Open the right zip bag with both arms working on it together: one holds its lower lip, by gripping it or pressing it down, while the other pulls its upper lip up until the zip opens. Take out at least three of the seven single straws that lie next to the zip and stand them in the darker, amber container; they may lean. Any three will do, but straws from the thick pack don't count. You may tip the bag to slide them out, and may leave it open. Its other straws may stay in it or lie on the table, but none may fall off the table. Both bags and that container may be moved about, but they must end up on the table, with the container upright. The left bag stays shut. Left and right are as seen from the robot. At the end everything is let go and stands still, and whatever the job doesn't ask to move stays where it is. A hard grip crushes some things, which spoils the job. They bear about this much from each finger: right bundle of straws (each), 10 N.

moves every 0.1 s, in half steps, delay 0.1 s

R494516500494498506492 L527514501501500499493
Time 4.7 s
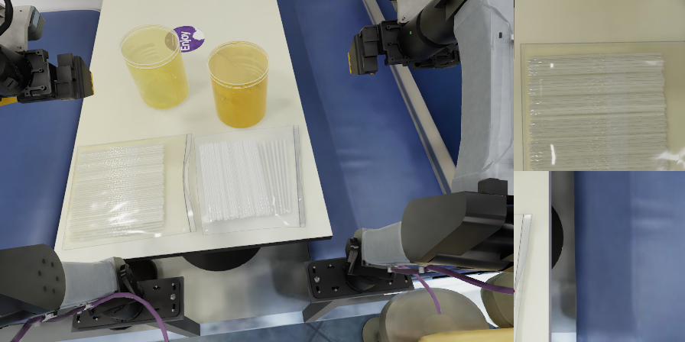C561 R552599355494588548599501511093 L418596336496588548599498512093

R487532502490496510491 L554528502504502496493
R480548503486492514495 L575538503506502494500
R482538505489492514500 L552516500511498497500
R479536507492492517491 L545506505516492498492
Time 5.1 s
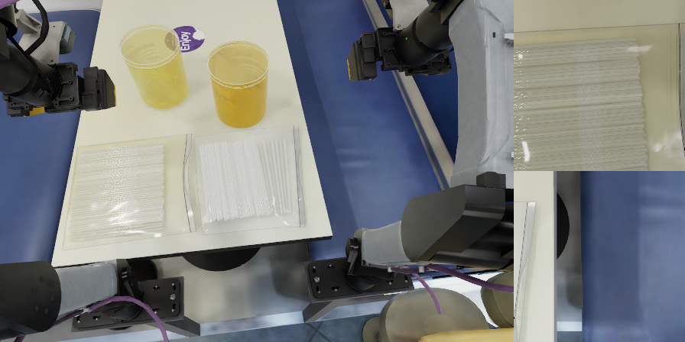C561 R550604354490590541599505512085 L428604335502589545600495506087

R478536509493492519491 L550512506516490498492
R476544508490490521495 L568524507514494497500
R480532509493492519500 L547514506513492498500
R479532510493492519491 L543512511514490497493
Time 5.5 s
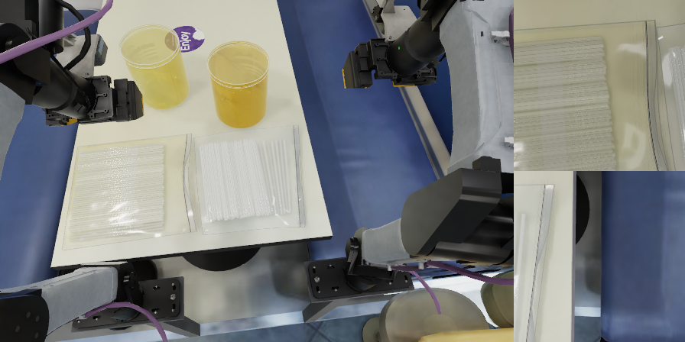C561 R548610354483592536598513514077 L439609335504588547600493505079

R476534510493490519491 L547514512517488497493
R473544508490490521495 L567524509515492495500
R479534507492492517500 L544510509514492497500
R479534507493492519491 L543508513515488495492
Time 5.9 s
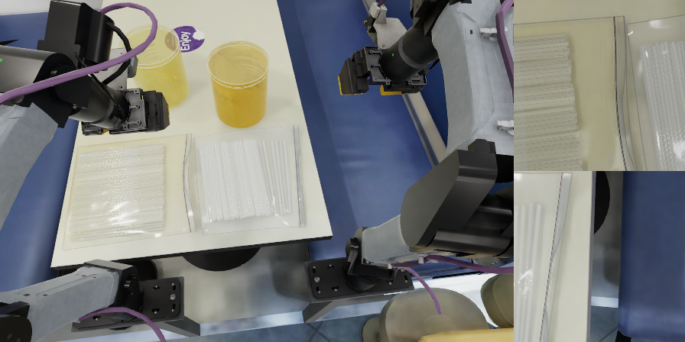C561 R546616354476592530597520516069 L449615335506587548600491503073

R476534508492490520491 L547512515517488494492
R475546506489490523495 L568524510517492494500
R479534505492492520500 L545512510514492494500
R479534505492492520490 L544508515517490494492
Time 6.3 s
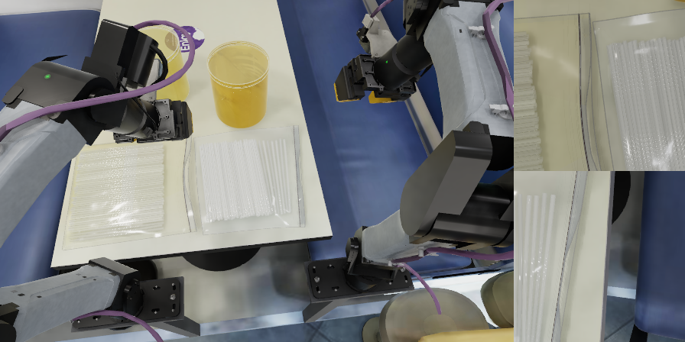C561 R543623355469592523595527517060 L459620335508586550599489502066

R476534505492490520490 L550512517518488493492
R472544503488490524495 L568526513515492493500
R476536502489492520500 L548518513513492496500
R476534502490492521491 L547518520513490496492
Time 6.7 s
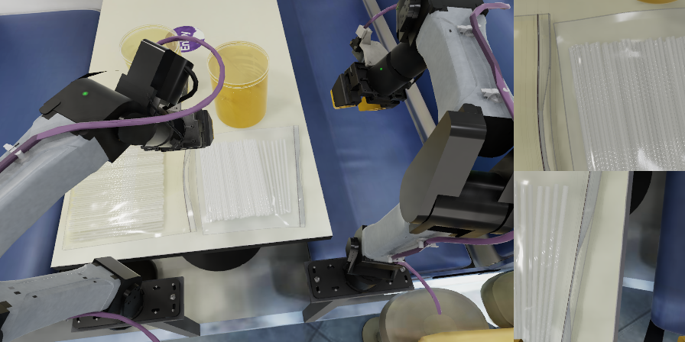C561 R541629356462591517592535518051 L468624335511584553599486502058

R476532502492492523491 L553524520514490494492
R472542501488490524495 L571534516513492493500
R476534499490492521500 L550524515511492494500
R476534499490492521491 L551520519513490493493
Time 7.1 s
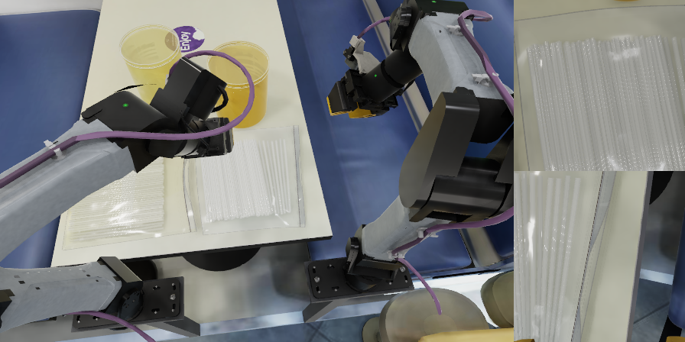C561 R539635356456589511589542519043 L478630336513583555599484501051

R473534499489492523491 L556520520515490493493
R472542498486492526495 L574532516514494494500
R476532496488492521500 L554526513510494496500
R474532495488492524491 L551524516511492494492
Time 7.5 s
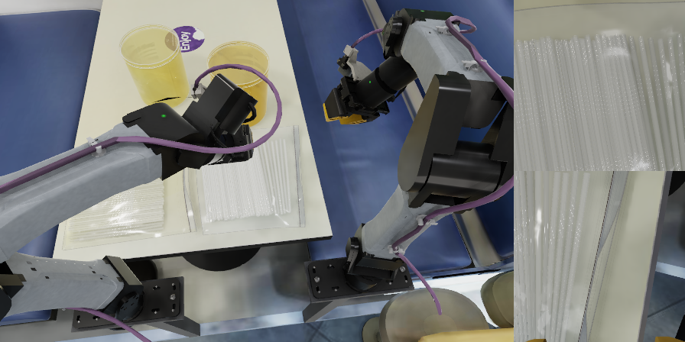C561 R537641357450587505586548519034 L488636337515581557598482500045

R473532496488492524491 L555522517515492493492
R469542495485492527495 L572532514515494493500
R474532492486494523500 L554526510511494494500
R473530493488494524491 L553524515511492494492
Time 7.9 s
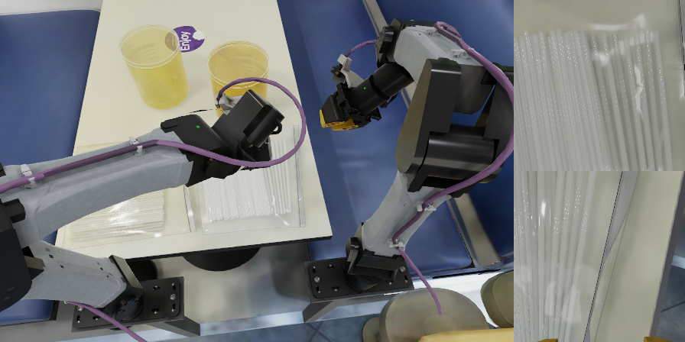C561 R535647357444583499582555518026 L497641337517579559598480499038

R470530493486492526491 L558522517514492491492
R467540494484492529495 L570530514514494491500
R466544492481492529491 L575538514513496496500
R466542492484492529491 L575536517511494497500
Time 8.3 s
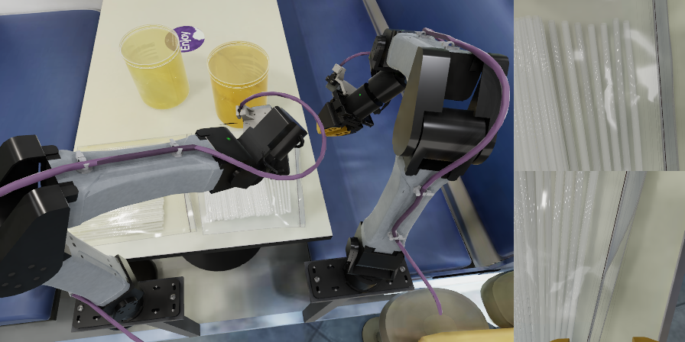C561 R533654358438578492577562517014 L506648337518578560598478499030

R466536492484492529500 L572532520510494498500
R470522491488494524500 L560510522510494496500
R470516491489494523491 L548506522508494497500
R473508493490496521491 L540506519507494501500
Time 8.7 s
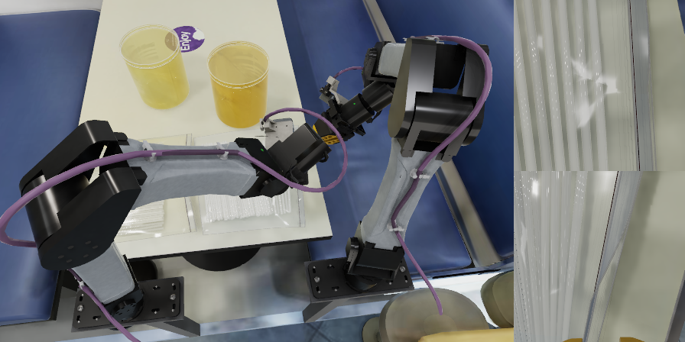C561 R531660358433573486572568515000 L514656338517579560598480498030

R473510493488496521500 L537512516504494504500
R474508495489496520500 L530516509504494507500
R476502496490498519500 L521514507504494507500
R479494499495498517500 L516510507503494508500
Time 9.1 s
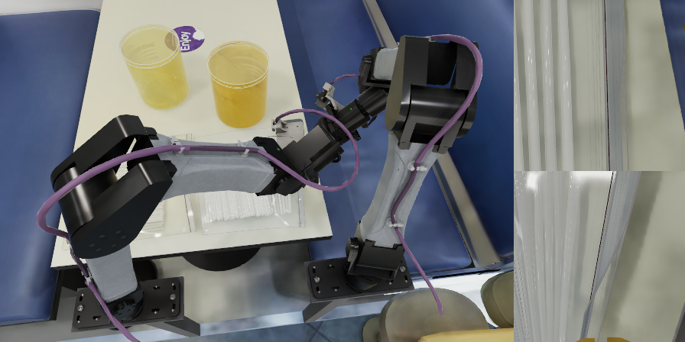C561 R529664357431570481568572514000 L520660340516579559598481499030

R480494500493498516500 L511508505503496508500
R480494500493498516500 L509508506503496508500
R480496498493498516500 L506512503502496510500
R480494495490500516500 L509514503502496510500
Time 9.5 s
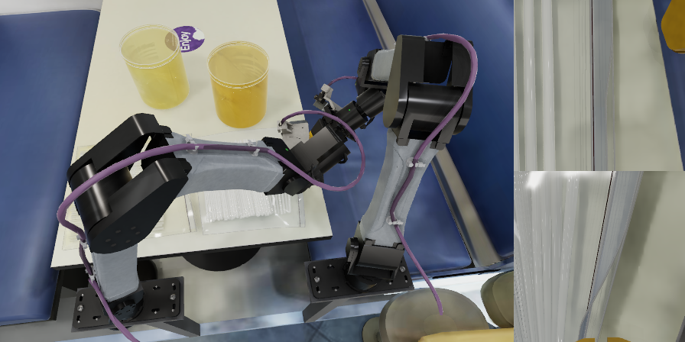C561 R528666357429568480567573514000 L522661340515580559598482500030

R482492496492500514500 L506510503502496510500
R483490497493500513500 L501504501503496508500
R483486497493500513500 L497500500503496508500
R484484496493500513500 L497498500504496507500
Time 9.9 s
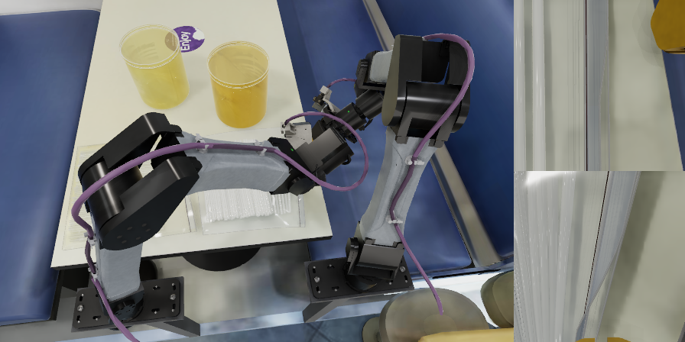C561 R528666357429567479566574514000 L522663340514580558599483500030

R484486496493500513500 L497498500504496507500
R484486493492502511500 L499498501504496507500
R484486493492502511500 L499498501504496507500
R484486493492502511500 L499498501504496507500
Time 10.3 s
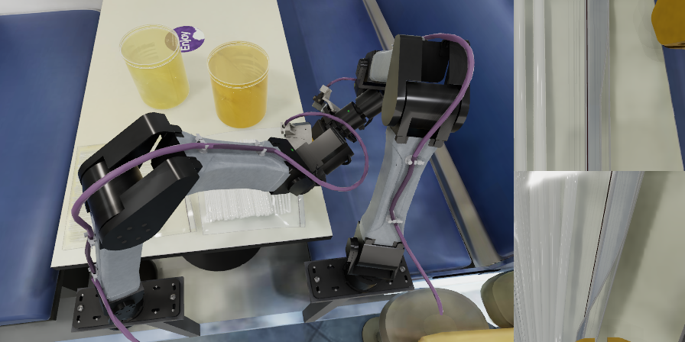C561 R528666358429567480566574515000 L522663340513580558599483500030

R484486493492502511500 L499498501504496507500
R484486493492502511500 L499498501504498507500
R484486493492502511500 L497500500503498506500
R487488493492500511500 L494502500
R491490492492500509500 L496502501
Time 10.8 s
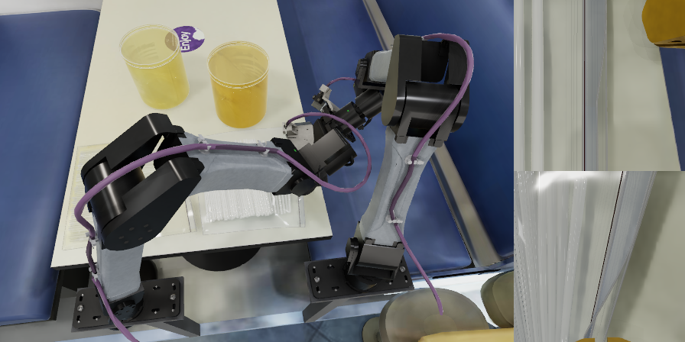C561 R527666358427565480563576514000 L523662340512580559599485500030

R494490492493500504500 L496502501
R496490487492500503500 L496502501
R497492489493500502500
R497492489493500502500
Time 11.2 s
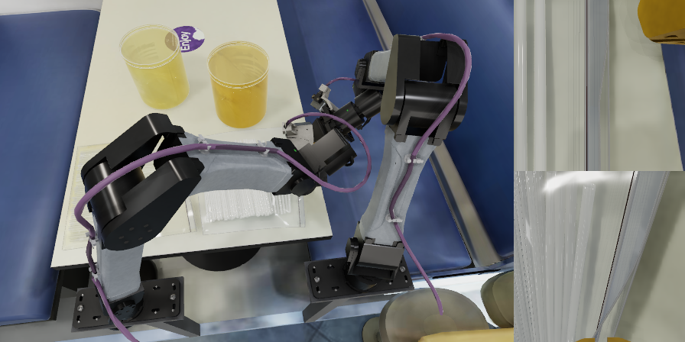C561 R526666359426564480562577514000 L523663340512580559599485500030

R497492489493500502500
R497492489493500502500
R497492489493500502500
R498492490493500502500
R500494492
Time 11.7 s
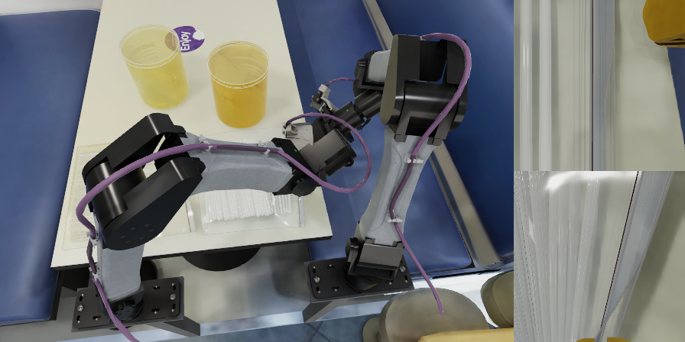C561 R526665358425563479562577513000 L522663341510580559599486501030

R500496494
hold
hold
hold
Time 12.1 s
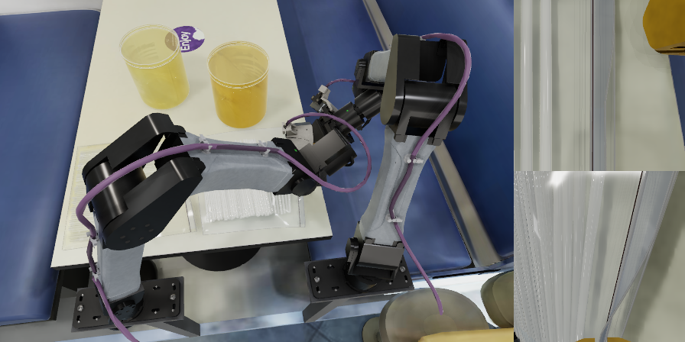C561 R526665357425563478562578512000 L522663341510580560599486501030

R499500496 L501504501499500501500
R496502493 L504510504499502504500
R496504493 L504512504
R493506490 L501516504497502506500
R493508487500502500500 L501516504496504507500
R494510486 L501514504496504507500
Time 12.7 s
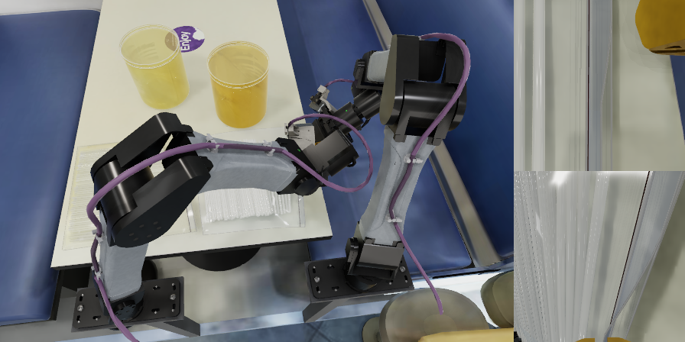C561 R525665356425562477561578511000 L523665341509580559599488501030

R494510489 L497516503497504506500
R493510496506506497500 L493518502496504507500
R494508500508506497500 L493516502497504506500
R497502506510504498500 L493518499496504507500
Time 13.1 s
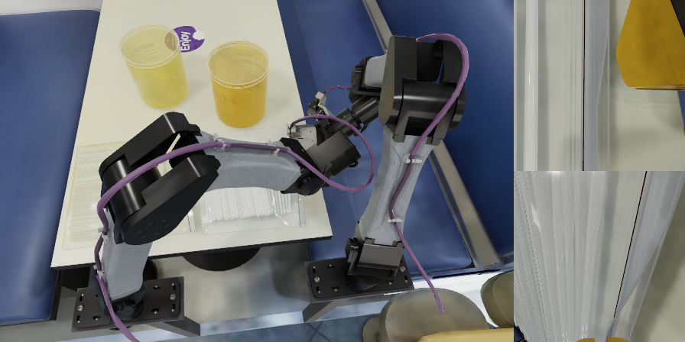C561 R524667353425561474561579508000 L524667341508581558599490501030

R500496511513504498500 L493518499496502507500
R502494513513504498500 L494514500497502506500
R502494513511504497500 L494516500497502506500
R502494513511504497500 L492516500497502506500
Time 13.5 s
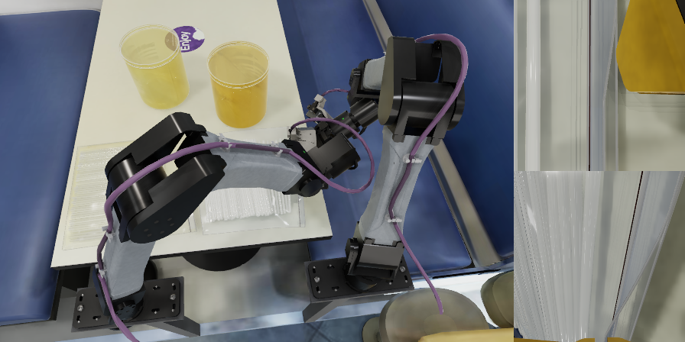C561 R523667353424560475561579508000 L523669341506582557600492501030

R503494511511504497500 L493514502
R503494511511502497500 L492516500496502504500
R503494511511502497500 L490520499496502507500
R503494511511502497500 L490520499496502507500
R503494511511504497500 L489526497496502507500
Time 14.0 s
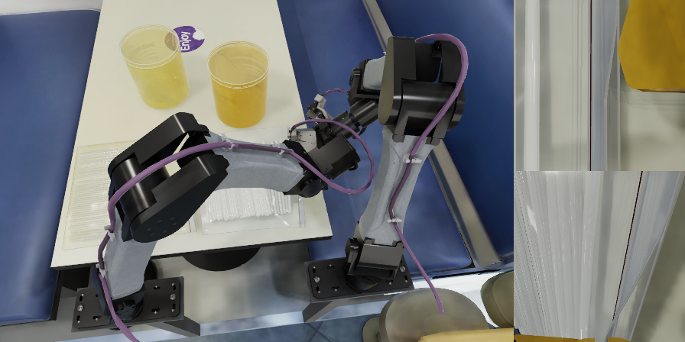C561 R523667353424560475561579507000 L523670341505582557600493501030

R503494511511504497500 L486532495494504509500
R502496510511502497500 L486530495494504509500
R502498507508502497500 L484536493493504510500
R500500500500500500500 L500500500500500500500
